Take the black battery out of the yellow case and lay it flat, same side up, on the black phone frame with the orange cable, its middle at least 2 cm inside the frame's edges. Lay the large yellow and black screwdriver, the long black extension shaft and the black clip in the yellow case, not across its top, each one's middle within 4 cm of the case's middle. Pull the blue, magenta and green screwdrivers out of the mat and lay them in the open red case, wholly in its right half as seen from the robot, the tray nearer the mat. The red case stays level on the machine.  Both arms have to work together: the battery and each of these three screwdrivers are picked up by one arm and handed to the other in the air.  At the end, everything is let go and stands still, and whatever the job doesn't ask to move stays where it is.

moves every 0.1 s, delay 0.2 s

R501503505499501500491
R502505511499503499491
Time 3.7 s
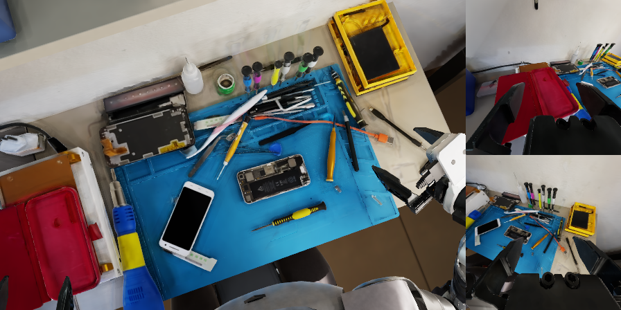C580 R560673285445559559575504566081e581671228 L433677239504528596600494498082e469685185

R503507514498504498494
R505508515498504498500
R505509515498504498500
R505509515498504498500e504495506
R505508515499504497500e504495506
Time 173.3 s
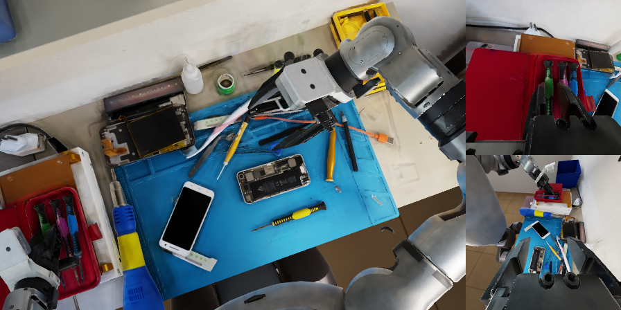C580 R510656287429557458451503587059e571627269 L429694256487570571593483533019e444663183

L501486499
L501485498501501500500
L500482498e499496499
L500484498502501501500
L499485495504502503540
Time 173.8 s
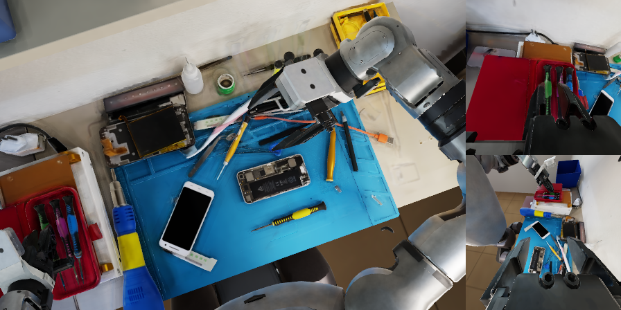C580 R510656287429557458451503587059e571627269 L429689256487569571593484534019e443661183

L498486492506503505540
L496486489507503507528
L494485489507503508509
L495489492505502506500
L495490491505502506500
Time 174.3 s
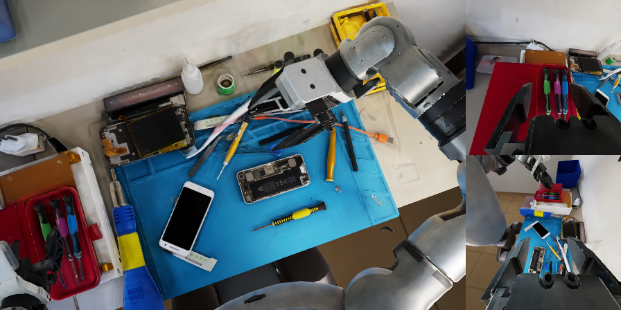C580 R510656287429557458451503587059e571627269 L428683253486563576595486529058e446662180

L495490490506503507500
L493489487507503508500
L493487488508503509500
L493487488508503509500
L494486488509503509500
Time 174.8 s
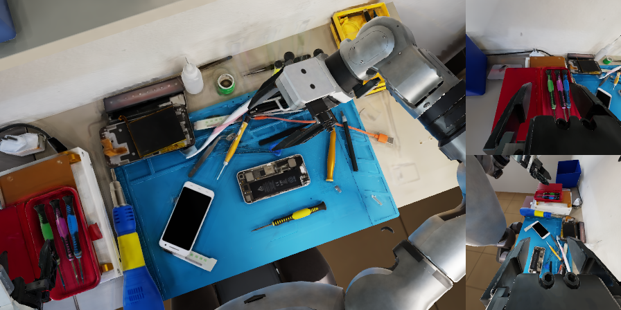C580 R510656287429557458451503587059e571627269 L427679249484554583597492524059e452665175

L495489492506503507500
L497494496503501505500
L499498499
hold
hold
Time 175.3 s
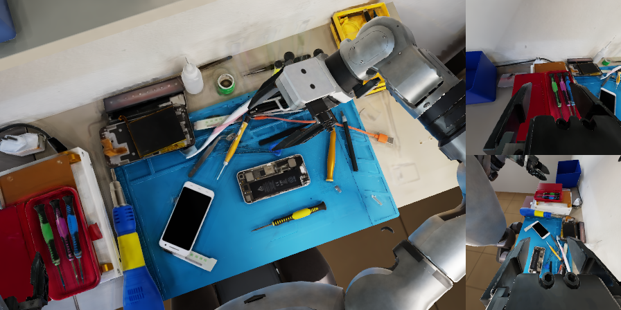C580 R510656287429557459451503587059e571627269 L425674245482545588598499521059e457666172

L499501498
hold
hold
hold
hold
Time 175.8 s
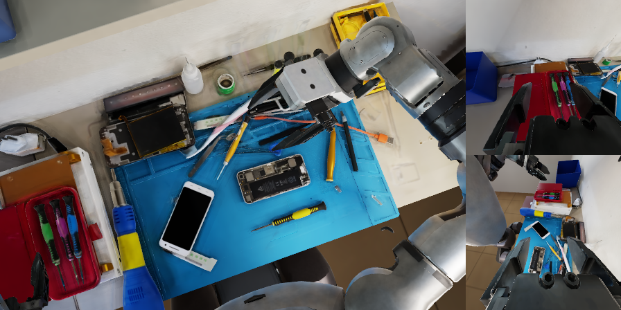C580 R510656287429557458451503587059e571627269 L425674245482545588598500521059e458666171

hold
hold
hold
hold
hold
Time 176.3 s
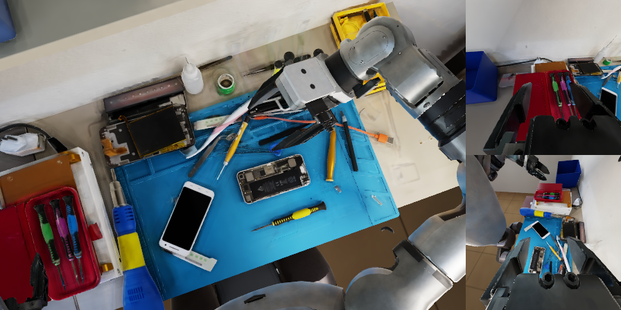C580 R510656287429557459451503587059e571627269 L425674245481545587598500521059e458666171

hold
hold
hold
hold
hold
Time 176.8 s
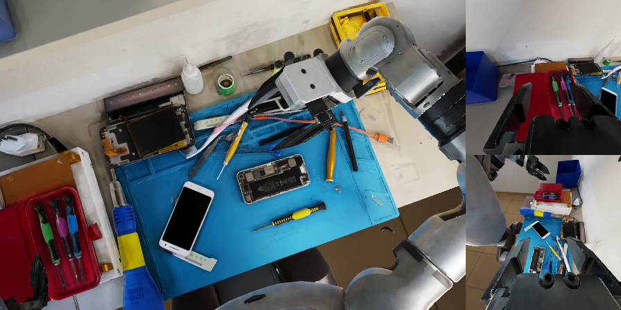C580 R510656287429557459451503587059e571627269 L425674245481545587598500521059e458666171

hold
hold
hold
hold
hold
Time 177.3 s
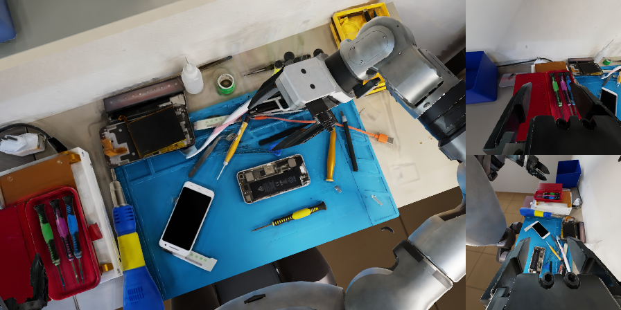C580 R510656287429557459451503587059e571627269 L425674245481545587598500521059e458666171

done
